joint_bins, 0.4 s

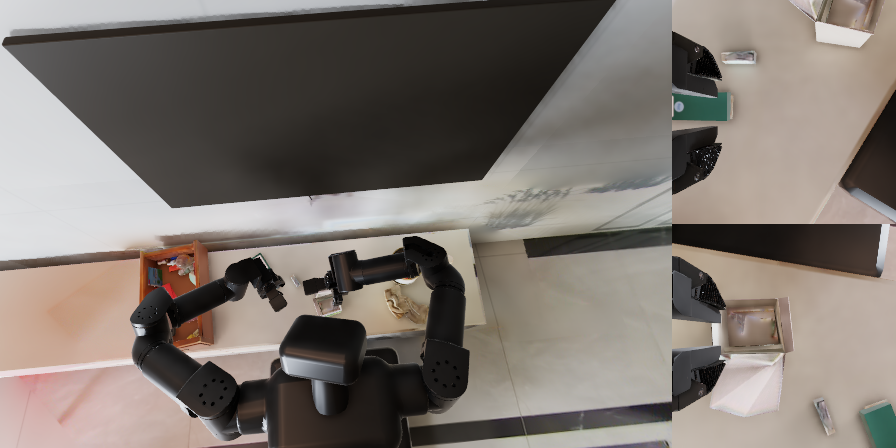R joints -78 -23 108 -106 -48 62 20, 320 -24 140, -6 13 -99, 99 15 -4, 23. L joints -68 54 -102 -105 -27 -1 -64, 365 211 148, 0 0 -100, -50 87 0, 30. Camera 50 -22 1456, 40 -3 -92, -10 -100 -1

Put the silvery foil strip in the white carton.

127 115 118 105 126 143 126 124 128 128 128 128 128 128 128 92
